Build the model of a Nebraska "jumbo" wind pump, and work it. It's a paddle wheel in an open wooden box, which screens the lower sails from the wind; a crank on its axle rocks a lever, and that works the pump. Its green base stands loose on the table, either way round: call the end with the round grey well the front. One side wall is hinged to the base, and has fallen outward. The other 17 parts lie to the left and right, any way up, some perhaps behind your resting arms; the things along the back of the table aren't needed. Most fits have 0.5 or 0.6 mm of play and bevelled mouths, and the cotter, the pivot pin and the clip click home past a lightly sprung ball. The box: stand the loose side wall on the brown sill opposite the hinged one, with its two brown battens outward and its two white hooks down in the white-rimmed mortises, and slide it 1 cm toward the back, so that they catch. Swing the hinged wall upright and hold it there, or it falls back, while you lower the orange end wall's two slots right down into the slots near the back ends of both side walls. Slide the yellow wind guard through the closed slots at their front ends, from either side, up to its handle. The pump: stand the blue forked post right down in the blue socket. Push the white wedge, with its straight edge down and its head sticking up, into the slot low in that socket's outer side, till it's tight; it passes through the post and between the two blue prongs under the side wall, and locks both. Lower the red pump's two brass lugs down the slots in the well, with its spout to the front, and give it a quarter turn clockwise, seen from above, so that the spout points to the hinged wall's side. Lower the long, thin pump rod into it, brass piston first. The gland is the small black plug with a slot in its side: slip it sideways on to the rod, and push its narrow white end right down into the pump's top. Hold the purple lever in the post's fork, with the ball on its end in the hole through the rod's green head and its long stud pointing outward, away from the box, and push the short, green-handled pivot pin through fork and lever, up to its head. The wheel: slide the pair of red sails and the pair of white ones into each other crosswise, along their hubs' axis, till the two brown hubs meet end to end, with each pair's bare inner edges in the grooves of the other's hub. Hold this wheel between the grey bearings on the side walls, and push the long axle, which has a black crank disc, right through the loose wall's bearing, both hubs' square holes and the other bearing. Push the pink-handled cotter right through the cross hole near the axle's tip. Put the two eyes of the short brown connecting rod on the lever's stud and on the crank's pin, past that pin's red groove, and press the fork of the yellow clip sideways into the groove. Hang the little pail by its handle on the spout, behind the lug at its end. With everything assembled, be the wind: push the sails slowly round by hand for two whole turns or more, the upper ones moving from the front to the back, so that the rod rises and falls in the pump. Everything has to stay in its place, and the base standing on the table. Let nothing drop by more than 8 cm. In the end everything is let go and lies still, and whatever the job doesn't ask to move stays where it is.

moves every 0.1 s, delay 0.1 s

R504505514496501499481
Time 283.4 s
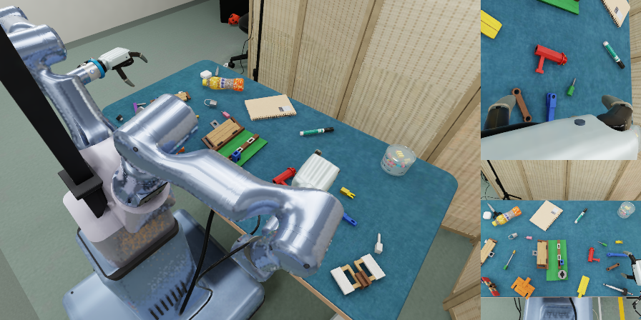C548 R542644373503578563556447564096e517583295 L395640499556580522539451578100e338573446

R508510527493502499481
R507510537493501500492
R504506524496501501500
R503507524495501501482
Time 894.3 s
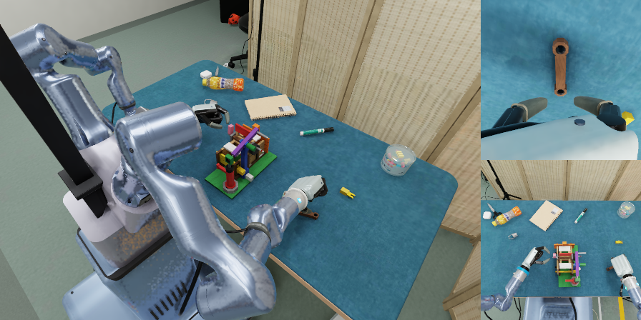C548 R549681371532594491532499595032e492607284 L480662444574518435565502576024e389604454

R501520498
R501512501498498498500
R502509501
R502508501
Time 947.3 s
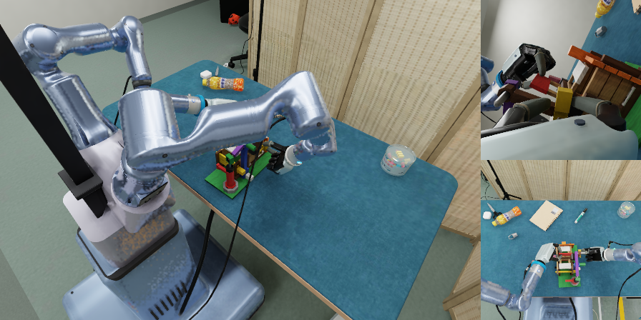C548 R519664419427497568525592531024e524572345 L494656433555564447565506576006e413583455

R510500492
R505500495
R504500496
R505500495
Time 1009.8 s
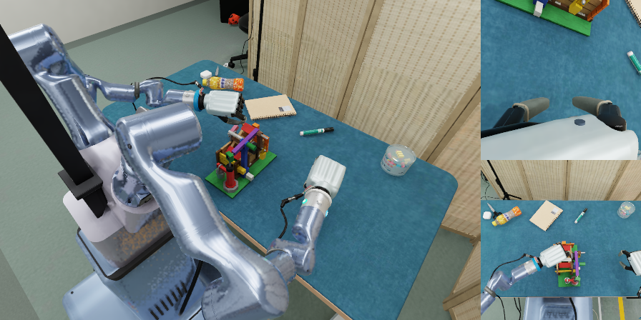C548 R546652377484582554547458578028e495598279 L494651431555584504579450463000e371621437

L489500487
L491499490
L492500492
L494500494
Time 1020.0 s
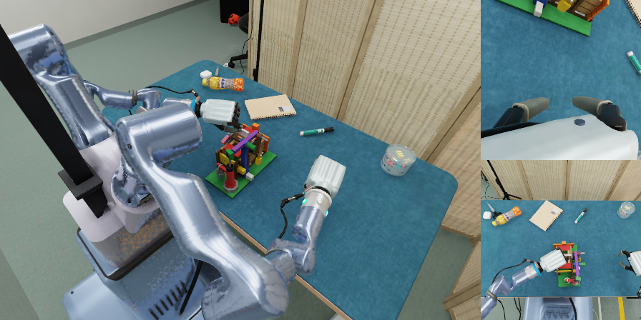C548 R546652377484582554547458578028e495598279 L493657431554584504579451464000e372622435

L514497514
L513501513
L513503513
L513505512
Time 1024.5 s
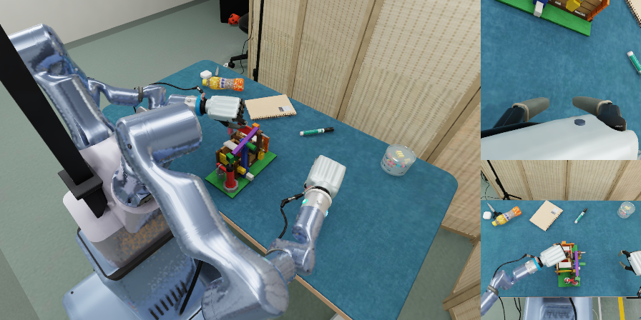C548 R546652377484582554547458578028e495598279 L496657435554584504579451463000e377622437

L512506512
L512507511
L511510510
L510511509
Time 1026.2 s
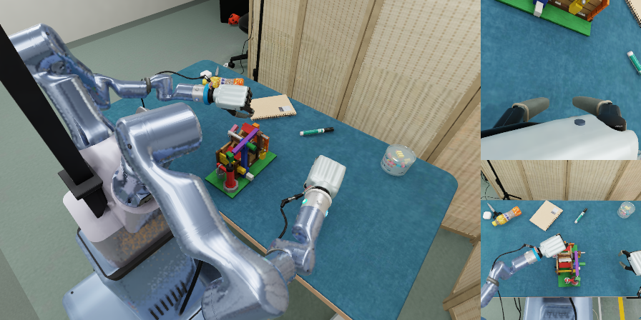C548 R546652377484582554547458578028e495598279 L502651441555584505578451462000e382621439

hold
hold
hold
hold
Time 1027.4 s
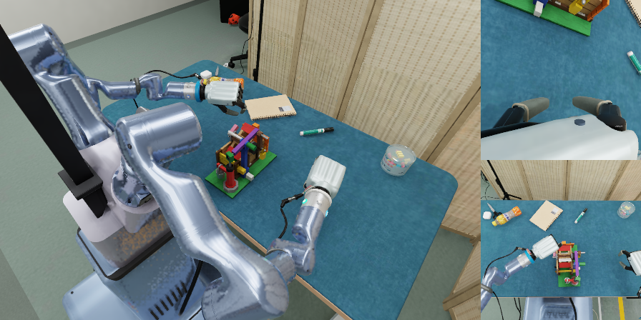C548 R546652377484582554547458578028e495598279 L490650448551586502585451479014e369620436

L468500521494491504508
L467501521493490504514
L467500522494490504514
L468500521494490504509
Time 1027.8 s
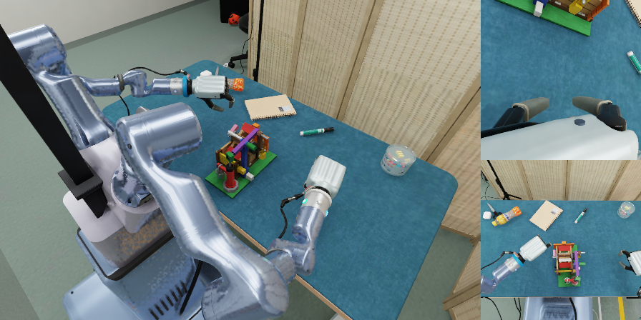C548 R546652377484582554547458578028e495598279 L479649454547588500588453493026e359617435

L468500521494490504514
L468500520493490504514
L468501520494490504508
L468500520494490504511
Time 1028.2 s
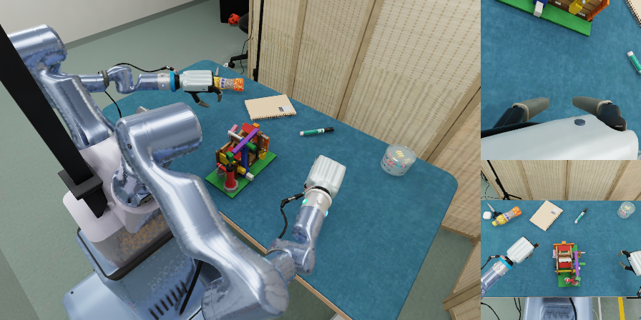C548 R546652377484582554547458578028e495598279 L467649462542591498590458510037e349613433

L467500520493490504510
L468500521494491504507
L468500521494490504500
L468499521494490504500
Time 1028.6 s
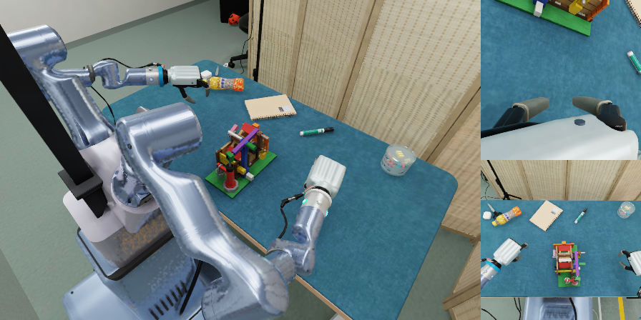C548 R546652377484582554547458578028e495598279 L453648470538592494589465528045e340606431

L470499519495491503500
L480500513497494502500e491493494
L484500510497495502500
L485500510498496502500
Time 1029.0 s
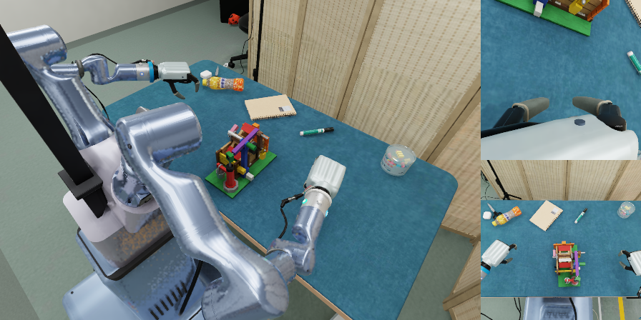C548 R546652377484582554547458578028e495598279 L446648475537593492588469536045e336602429

L485500511498496502500
L487500508498496502500
L489500507498496502500
L491500506498497501500
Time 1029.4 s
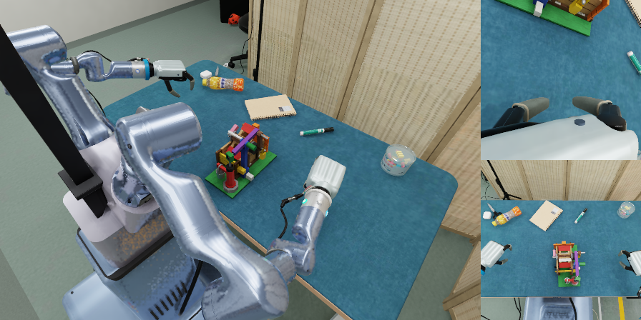C548 R546652377484582554547458578028e495598279 L441648478535593491586472542045e334599429

L493500505
L493500505498498501500
L493500505498498501500
L493500504499498501500e498499497
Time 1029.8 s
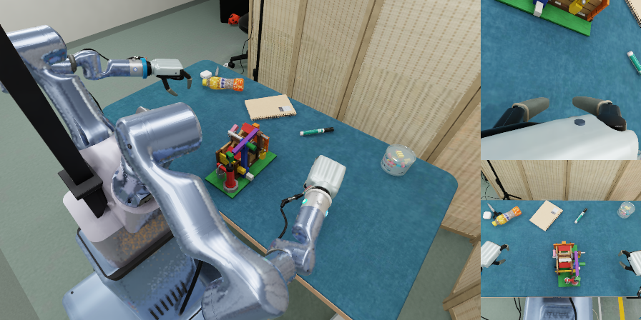C548 R546652377484582554547458578028e495598279 L438648480534593490586474545045e333598429

L496500502
L498500502
hold
hold
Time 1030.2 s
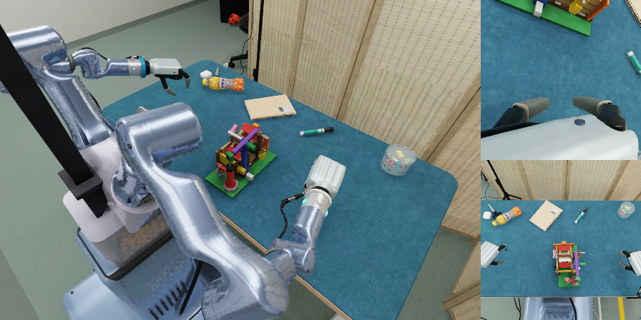C548 R546652377484582554547458578028e495598279 L437648480534593489585474546045e333598428

hold
hold
hold
hold
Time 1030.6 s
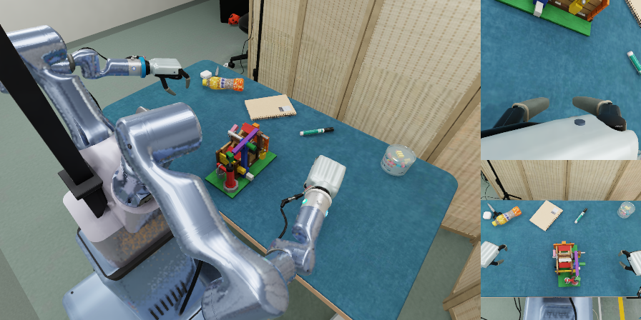C548 R546652377484582554547458578028e495598279 L437648480534593489585474546045e333598428

hold
hold
hold
hold
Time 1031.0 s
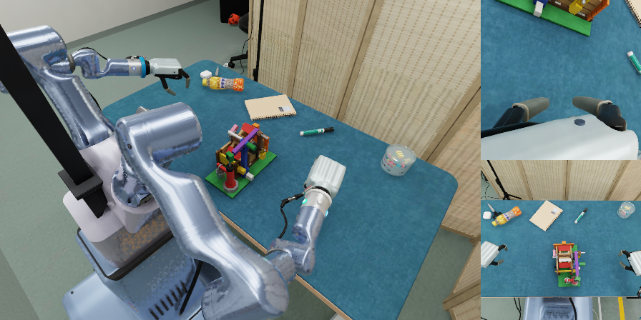C548 R546652377484582554547458578028e495598279 L437648480534593489585474546045e333598428

hold
hold
hold
hold
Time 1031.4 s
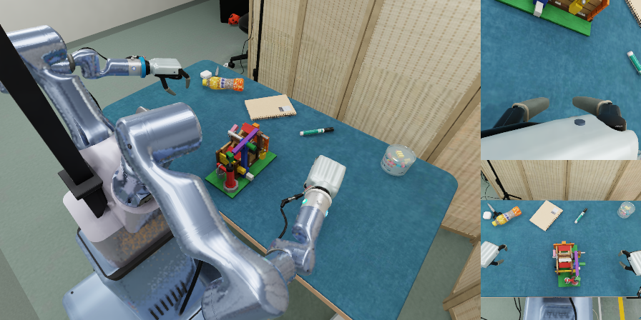C548 R546652377484582554547458578028e495598279 L437648480534593489585474546045e333598428

done
